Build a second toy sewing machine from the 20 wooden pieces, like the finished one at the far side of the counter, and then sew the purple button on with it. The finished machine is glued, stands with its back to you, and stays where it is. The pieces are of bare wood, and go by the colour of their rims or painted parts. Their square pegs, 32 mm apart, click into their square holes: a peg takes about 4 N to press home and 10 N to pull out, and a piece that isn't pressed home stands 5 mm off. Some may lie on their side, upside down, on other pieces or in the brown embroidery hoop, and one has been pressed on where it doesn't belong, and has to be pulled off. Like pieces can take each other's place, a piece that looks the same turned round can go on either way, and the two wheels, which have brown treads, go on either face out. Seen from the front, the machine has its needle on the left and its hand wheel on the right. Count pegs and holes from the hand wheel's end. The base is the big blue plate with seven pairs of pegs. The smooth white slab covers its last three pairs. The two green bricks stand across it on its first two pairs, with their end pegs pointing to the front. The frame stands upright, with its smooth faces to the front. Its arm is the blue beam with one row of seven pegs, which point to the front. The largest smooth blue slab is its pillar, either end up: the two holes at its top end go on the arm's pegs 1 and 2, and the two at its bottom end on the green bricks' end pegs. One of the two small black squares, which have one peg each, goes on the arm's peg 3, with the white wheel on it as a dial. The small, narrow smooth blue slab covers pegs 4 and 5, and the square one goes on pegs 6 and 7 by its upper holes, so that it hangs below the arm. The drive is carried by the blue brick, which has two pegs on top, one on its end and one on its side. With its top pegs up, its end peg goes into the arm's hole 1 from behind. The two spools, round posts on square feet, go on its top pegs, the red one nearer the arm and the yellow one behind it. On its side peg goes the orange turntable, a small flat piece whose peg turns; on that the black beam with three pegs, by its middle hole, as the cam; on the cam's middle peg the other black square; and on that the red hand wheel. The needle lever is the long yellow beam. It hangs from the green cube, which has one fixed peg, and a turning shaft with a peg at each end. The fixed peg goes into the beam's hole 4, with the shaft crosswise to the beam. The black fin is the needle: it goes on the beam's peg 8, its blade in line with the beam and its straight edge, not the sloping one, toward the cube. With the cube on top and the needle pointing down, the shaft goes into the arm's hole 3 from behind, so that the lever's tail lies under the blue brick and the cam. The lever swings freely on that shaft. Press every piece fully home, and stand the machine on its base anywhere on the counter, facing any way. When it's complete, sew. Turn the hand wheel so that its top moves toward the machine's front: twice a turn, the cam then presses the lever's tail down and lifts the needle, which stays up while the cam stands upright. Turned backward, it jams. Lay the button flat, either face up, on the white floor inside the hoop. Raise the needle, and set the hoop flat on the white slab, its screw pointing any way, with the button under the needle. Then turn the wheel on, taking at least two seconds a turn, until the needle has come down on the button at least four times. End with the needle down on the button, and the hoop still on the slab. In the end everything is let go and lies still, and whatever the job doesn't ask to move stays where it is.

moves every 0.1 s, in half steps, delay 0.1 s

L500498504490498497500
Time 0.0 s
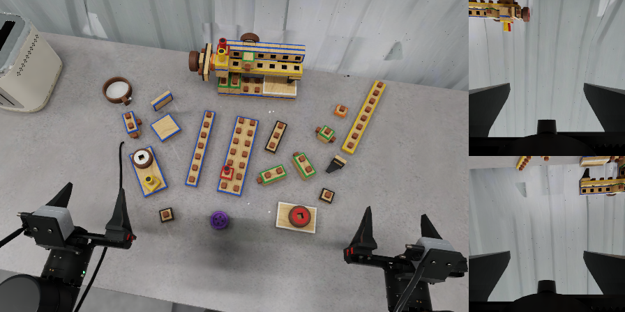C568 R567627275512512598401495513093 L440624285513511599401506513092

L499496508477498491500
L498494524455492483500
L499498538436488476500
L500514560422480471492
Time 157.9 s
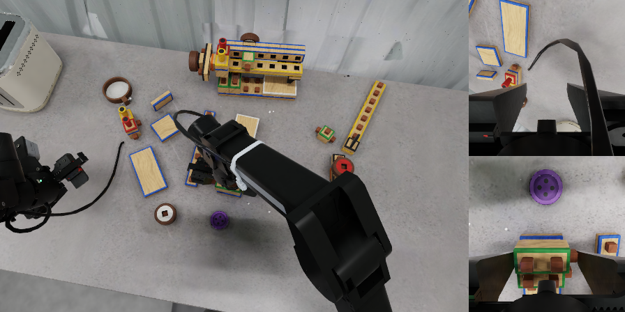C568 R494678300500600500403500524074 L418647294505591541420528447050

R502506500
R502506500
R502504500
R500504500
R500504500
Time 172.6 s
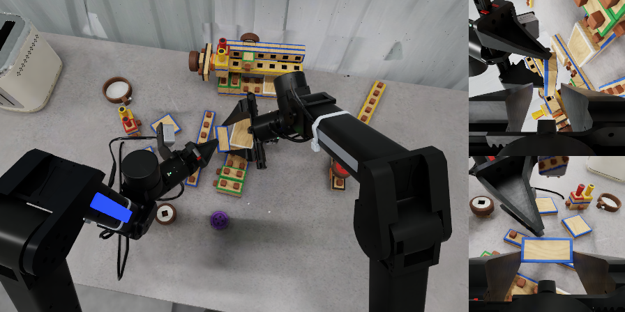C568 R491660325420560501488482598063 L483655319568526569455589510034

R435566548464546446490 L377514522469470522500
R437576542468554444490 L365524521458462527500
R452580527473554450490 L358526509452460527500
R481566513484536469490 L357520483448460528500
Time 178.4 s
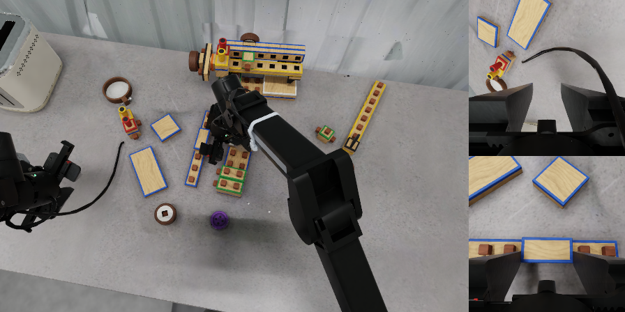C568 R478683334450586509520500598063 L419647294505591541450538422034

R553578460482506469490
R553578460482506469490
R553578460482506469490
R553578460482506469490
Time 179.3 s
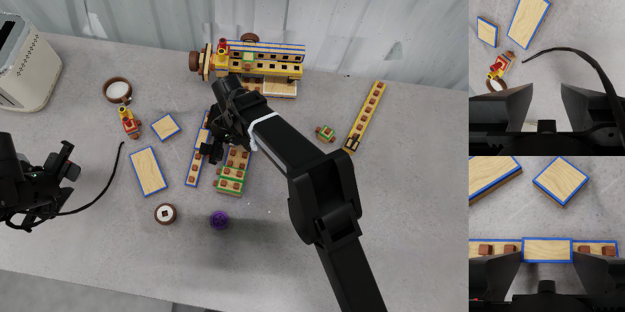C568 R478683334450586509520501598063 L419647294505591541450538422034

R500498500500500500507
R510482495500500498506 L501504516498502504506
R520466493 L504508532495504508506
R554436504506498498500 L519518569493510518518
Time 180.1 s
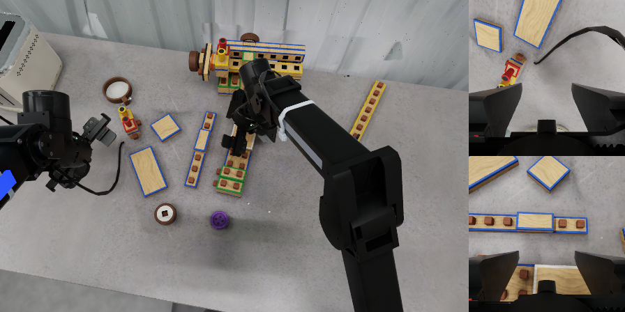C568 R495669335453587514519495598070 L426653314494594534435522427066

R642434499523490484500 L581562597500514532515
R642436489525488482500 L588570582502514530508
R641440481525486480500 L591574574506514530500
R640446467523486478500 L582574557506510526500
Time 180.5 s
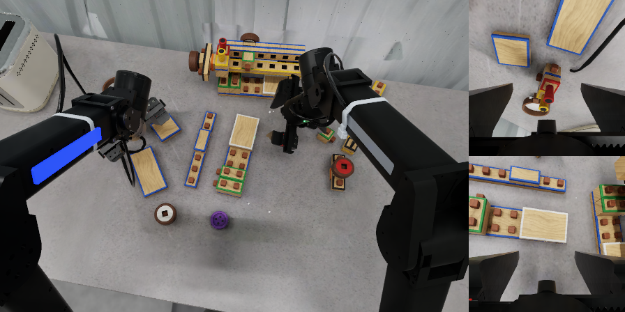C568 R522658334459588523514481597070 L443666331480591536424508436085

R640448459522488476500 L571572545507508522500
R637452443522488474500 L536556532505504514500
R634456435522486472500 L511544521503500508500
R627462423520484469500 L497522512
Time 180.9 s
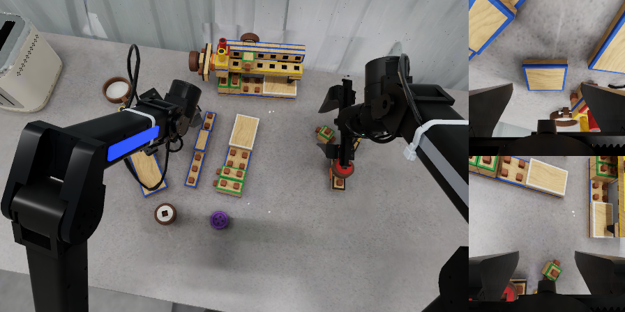C568 R548649324469590531505469595070 L455678339472588540419501442085

R623468414518484467500 L494512504
R614476402516484467500 L496506498
R607482395514484465500 L498506498
R595490387512484463500 L498506498
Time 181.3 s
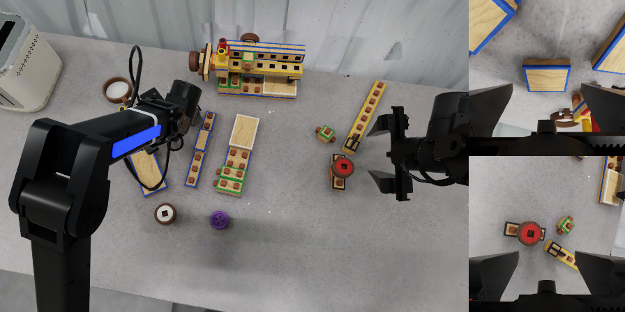C568 R571645306482591538493461592070 L454680340471587540419501441085

R583494386510484463500 L498506498
R562500400506484468500 L498506498
R548502415504486470500
R532502442503488478500
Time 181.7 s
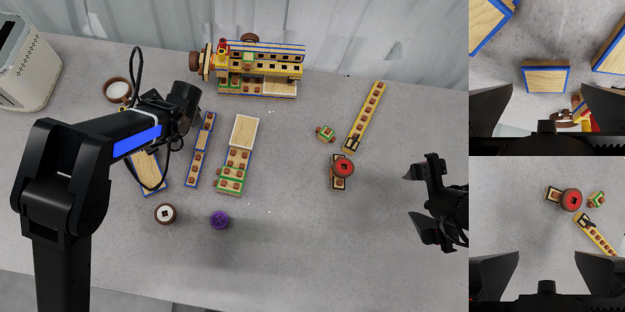C568 R584646285496592540479460589070 L454680340471587540420500440085

R524498462503492482500
R513496485503494488500
R508492497503496492500
R506492504504498494500
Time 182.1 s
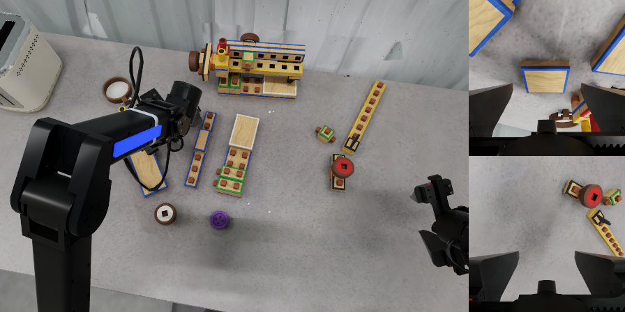C568 R587647278501592540473462589070 L454680340471587540420500440085

R506492502504498496500
R506492502504498496500
R504492504
R502494504
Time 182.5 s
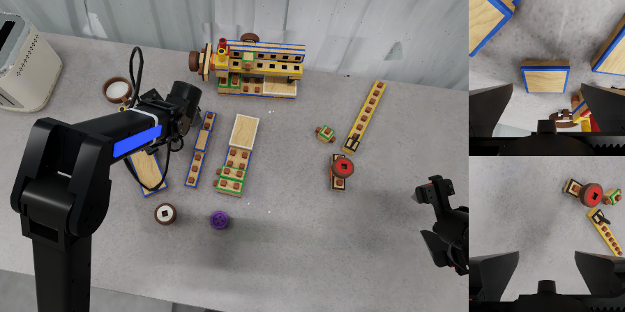C568 R588647278502592540472462588070 L454680340471587540420500440085

R502496502
hold
hold
hold
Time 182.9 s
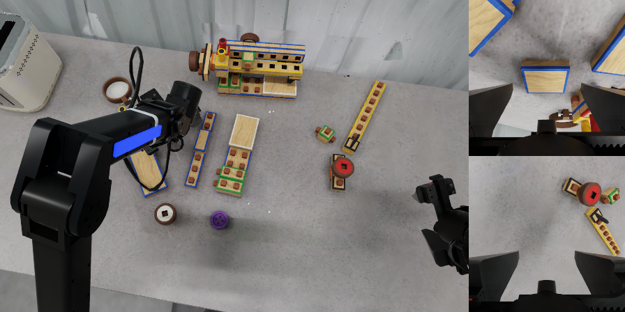C568 R588646278503591541471461588070 L454680340471587540420500440085

L496512504
L493522511
L489530515
L487530519
L491522517
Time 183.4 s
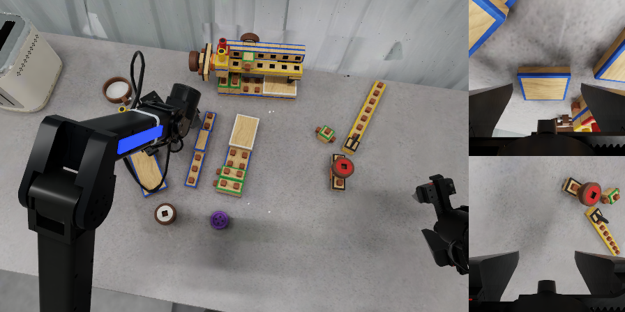C568 R588646278503591541471461588070 L453685341470587539420500440085

L495516512
L499506508502502498460
L502502506502502498460
L502500502500502498460
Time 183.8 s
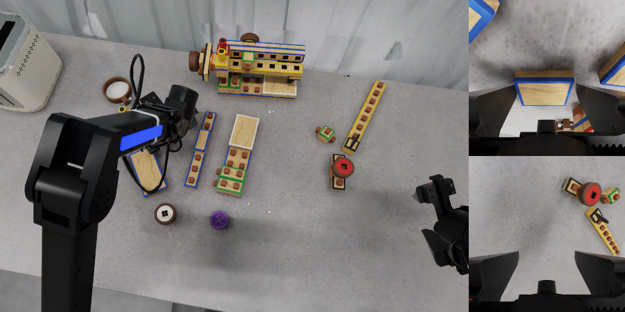C568 R588646278503591541471461588070 L451688343470586540420500440068

L502500502500502498460
L502500502500502498460
L502500502500502498460
hold
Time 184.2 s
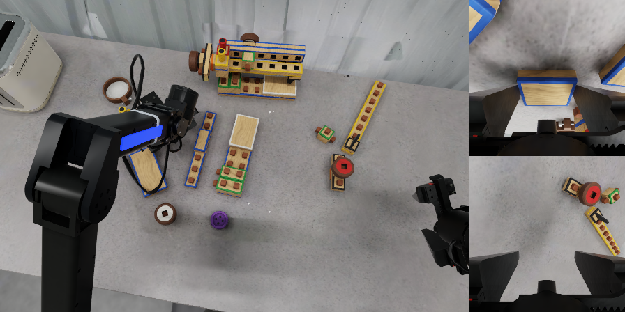C568 R588646278503591541471461588070 L451688343470586540420500440063

hold
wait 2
L502482500
L502464500
L533444510496532500490
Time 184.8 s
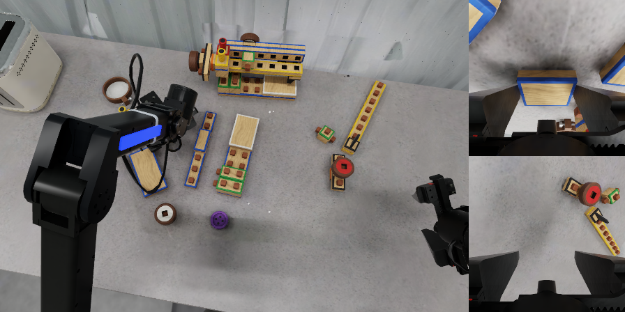C568 R588646278503591541471461588070 L452687343471587540420501440063

L565436520494564500490
L598444526498594502490
L610458523502608502490
L598478520506598504490
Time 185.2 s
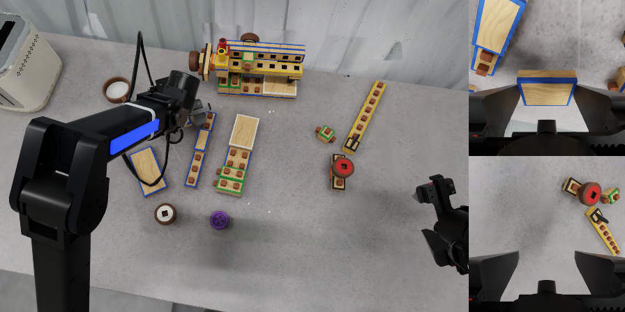C568 R588646278503591541471461588070 L464677347491588546403502477063

L581490517510584505490
L547506513510548503490
L522522507506522502490
L506520502502506502490
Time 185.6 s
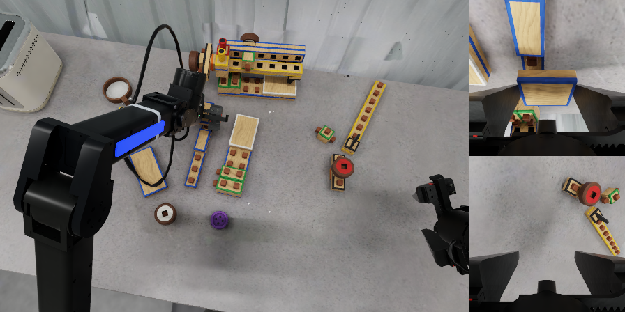C568 R588646278503591541471461588070 L476677349512586549402502520063

L502508502
L502498504
L502498504
hold
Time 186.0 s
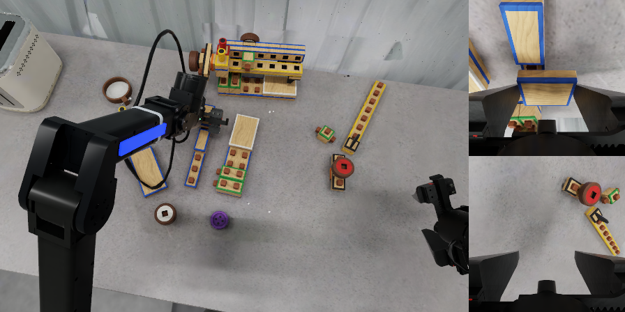C568 R588646278503591541471461588070 L476679349512586549402501522063

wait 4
L504502496
L503506492
L501508492
L500504496
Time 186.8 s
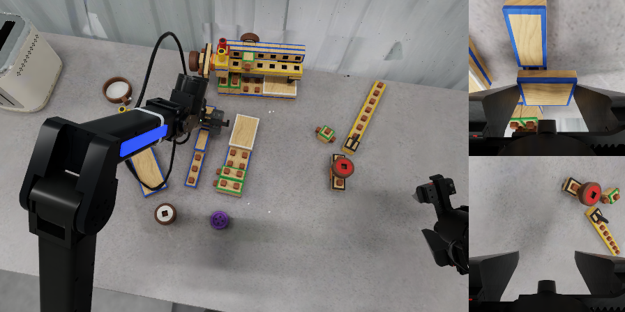C568 R588646278503591541471461588070 L477680348512586549403501522063

hold
L498502500
L498504498
L498504498
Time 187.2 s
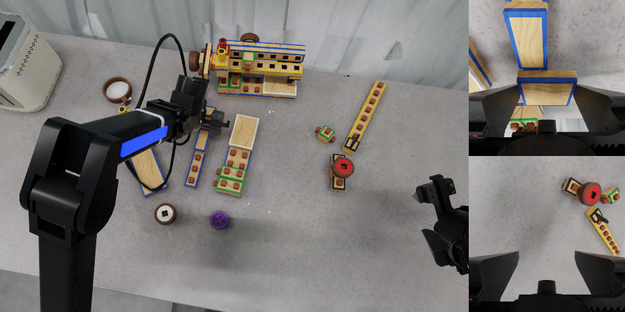C568 R588646278503591541471461588070 L477680348512586549403501522063

L498504496
L498504498
L498506498
L498506498
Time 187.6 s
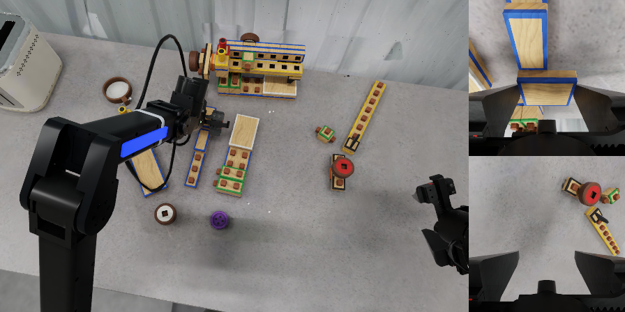C568 R588646278503591541471461588070 L477680348512586550403501522063

L498506496
L498504496
L498504496
L498504496
L498506496
L498506498
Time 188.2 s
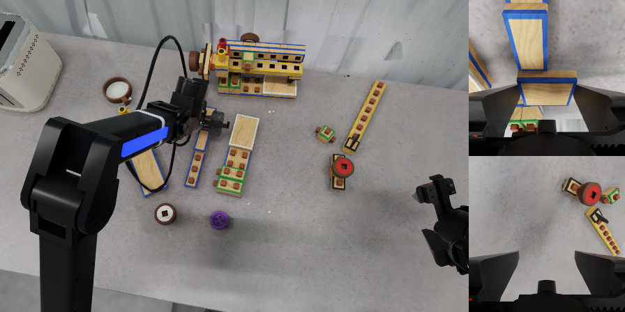C568 R588646278503591541471461588070 L477681348512586550403501522063

L500504498
hold
L500502500
L500504500
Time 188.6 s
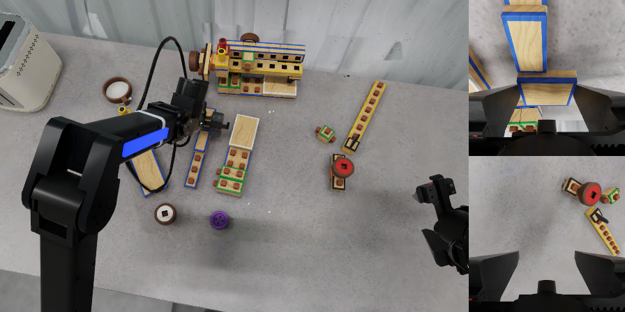C568 R588646278503591541471461588070 L476681348512586550402501522063

L500506500
L502506502
L502504502
hold
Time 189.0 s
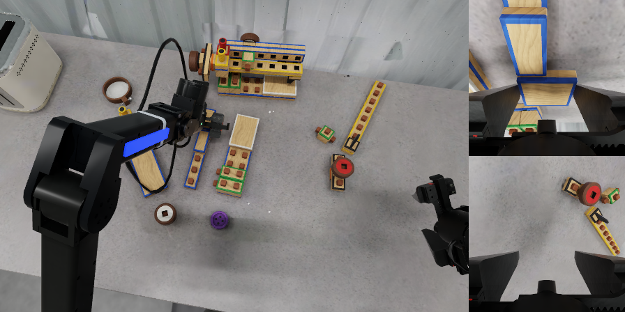C568 R588646278503591541471461588070 L476682348511586549402501522063

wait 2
L495518486494500502490
L488538471488502505490
L481552457480502507490
L474566442475502510490
L467578428467502514490
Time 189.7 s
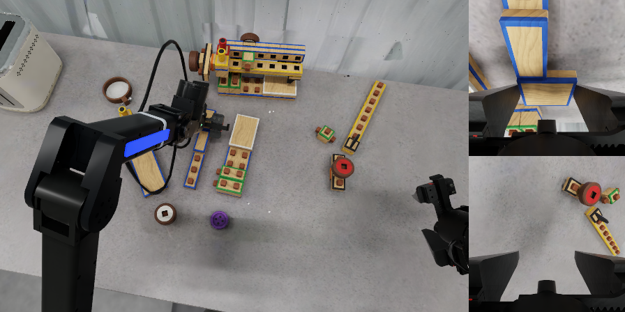C568 R588646278503591541471461588070 L476683348512586550402501522063

L462586414461504517490
L465580418463504514490
L465578420465502514490
L465578420465502514490
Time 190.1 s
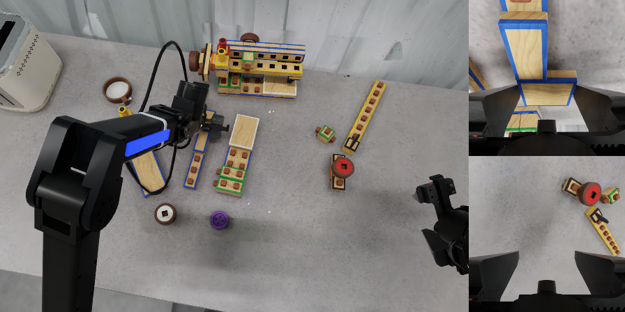C568 R588646278503591541471461588070 L476684348512586549402500522063

L465578420465502514490
L465578420465502514490
L465578420465502514490
L465578420465502514490
L465578420465502514490
L465578420465502514490
L465578420465502514490
L486530465484502507490
L505482512506500498490
L505490508504500498519
L502498498500500500519
L499484488500500500518
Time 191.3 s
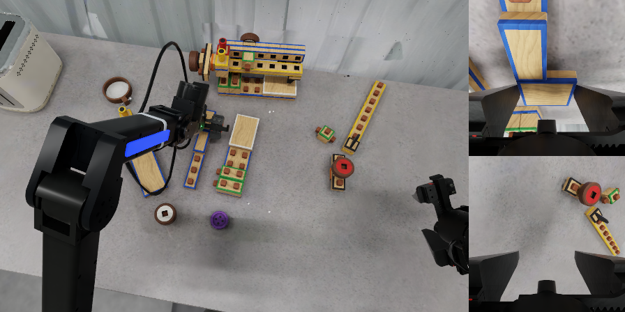C568 R588646278503591541471461588070 L476684348512586550403500522071

L499468478
L477436459490494499500
L456414443482486497500
L416440417454468495500
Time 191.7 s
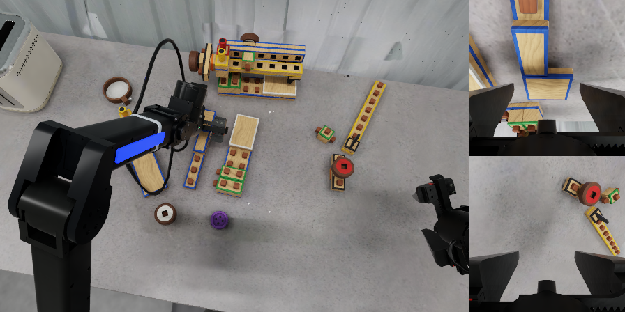C568 R588646278503591541471461588070 L475677342511588547402501521082

L389478401431452493500
L376506378413438492500
L385508365409434490500
L417522373421438491500
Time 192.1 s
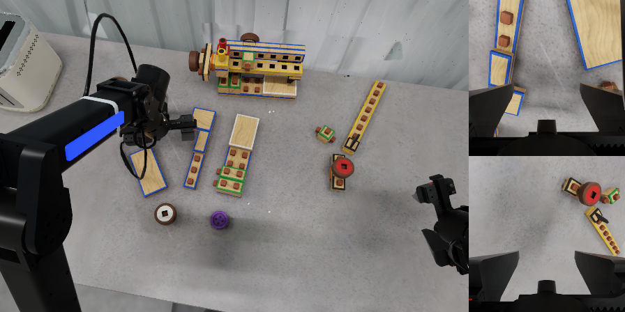C568 R588646278503591541471461588070 L455671326506599512401507488082

L442538380429444493500
L474540418458466495500
L491538451478484497500
L503518480494496498500
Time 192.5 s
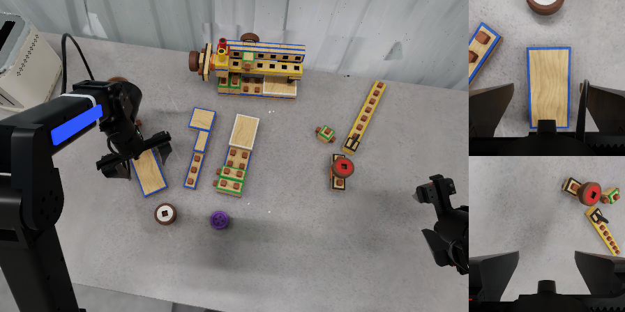C568 R588646278503591541471461588070 L445678309511597479409501458082

L503506492
L502496494
L500494494
L499494492
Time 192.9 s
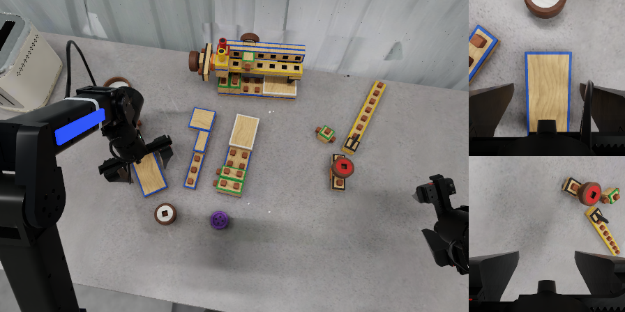C568 R588646278503591541471461588070 L445680308511597479410501457082

L499494492
L500496494
L500496496
L500496498
hold
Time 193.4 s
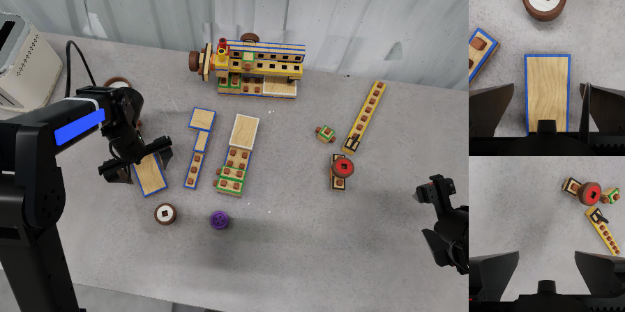C568 R588646278503591541471461588070 L445680307511597477410501457082

hold
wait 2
L502514498
L502528494
L503538492
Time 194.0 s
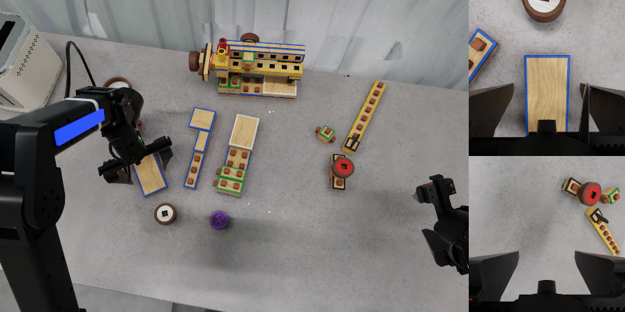C568 R588646278503591541471461588070 L445680307511597477410501457082

L505542492
L506534496
L506526498
L504516500500500500460
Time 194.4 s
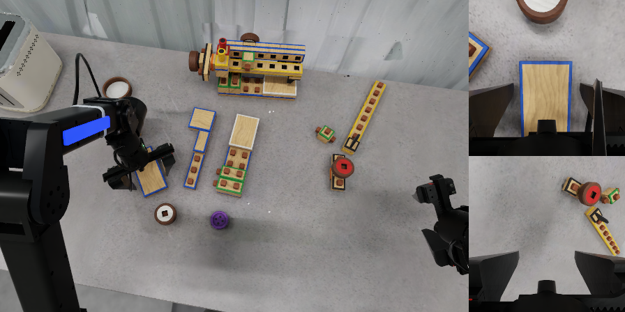C568 R588646278503591541471461588070 L446686305511597477410501457082

L504508500500500500460
L502506500500500500460
L502506500500502500460
L502506500500502500460
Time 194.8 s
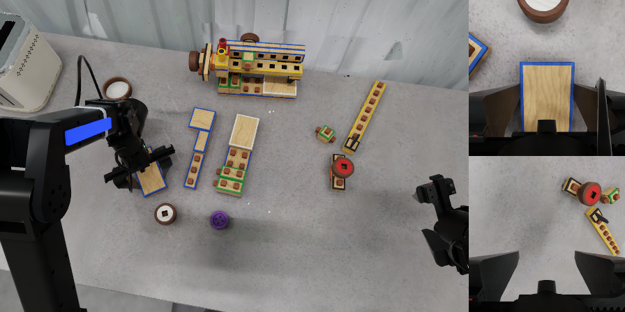C568 R588646278503591541471461588070 L446687305512597477410501457063

L502504500500500500460
L502504500
L502504500
L500504500
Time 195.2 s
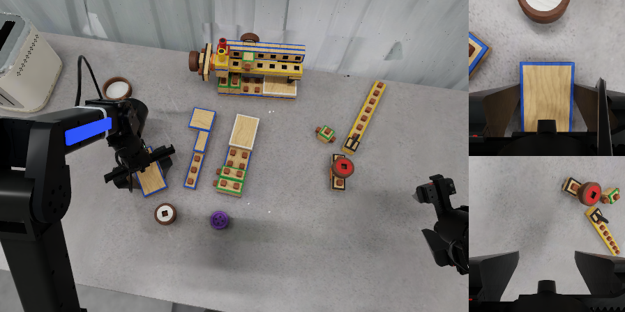C568 R588646278503591541471461588070 L446687305512597477410501456063

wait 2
L500486500
L498470500
L516446507502478502490
L533426514504456504490
L557432520506430502490
L569450517504412500490
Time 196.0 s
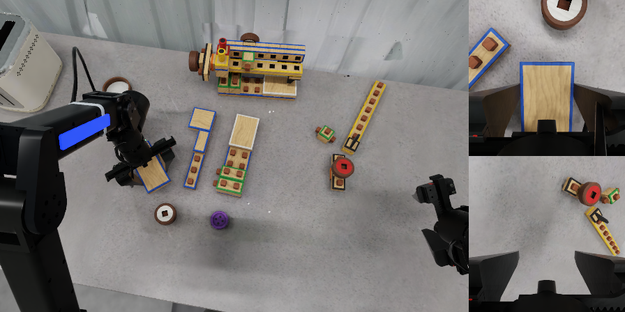C568 R588646278503591541471461588070 L450679307513597481418500443063

L571470513500406498490
L571478515498408496490
L555496514498424494490
L543510511498438494490
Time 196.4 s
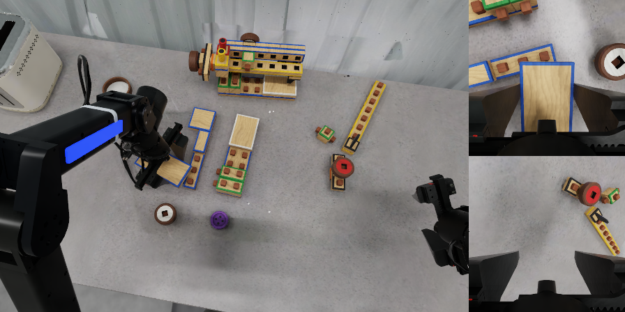C568 R588646278503591541471461588070 L464675309522597490458501409063

L521520509498462498490
L507520508500482500490
L498512504
L496502502
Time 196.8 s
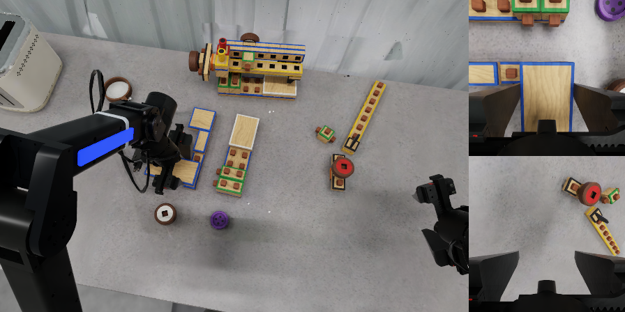C568 R588646278503591541471461588070 L469679310525597494477500403063

L496496502
L496496502
L496496502
L496496502
L496496500
L496496500
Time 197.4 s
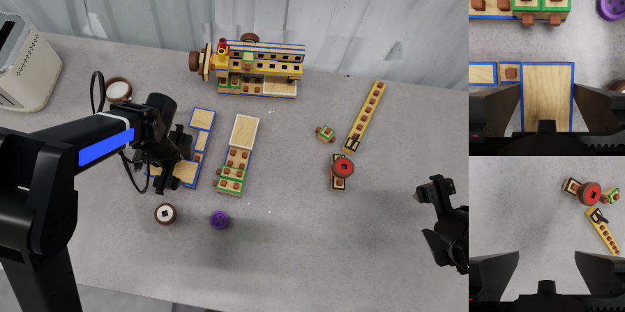C568 R588646278503591541471461588070 L469679310525597494478500402063

L496498502
hold
hold
hold
